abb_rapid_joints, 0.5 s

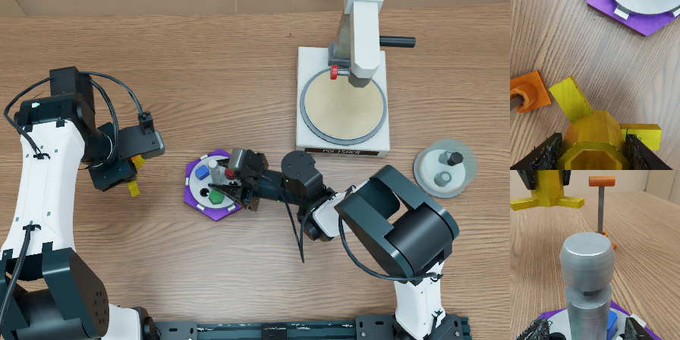R joints 38 120 40 66 -36 -8, 307 106 82, 28 94 -19, 96 -28 1, 42. L joints 9 95 78 -71 9 76, 303 271 141, 6 -16 -99, -92 -39 0, 36. Camera 26 45 903, 33 -1 -94, -3 -100 1
T_ROB_R: MoveAbsJ [38.5,119.7,40.3,65.8,-35.8,-8.4], vmax, fine, tool0;
T_ROB_R: g_MoveTo 41.9;
T_ROB_L: MoveAbsJ [9.3,94.9,78.4,-71.5,9.2,75.8], vmax, fine, tool0;
T_ROB_L: g_MoveTo 36.0;

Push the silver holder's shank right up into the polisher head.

T_ROB_R: MoveAbsJ [39.0,120.6,41.4,65.2,-34.8,-7.8], vmax, fine, tool0;
T_ROB_R: g_MoveTo 41.7;
T_ROB_L: MoveAbsJ [9.3,94.5,78.6,-71.5,9.6,76.0], vmax, fine, tool0;
T_ROB_L: g_MoveTo 0.0;
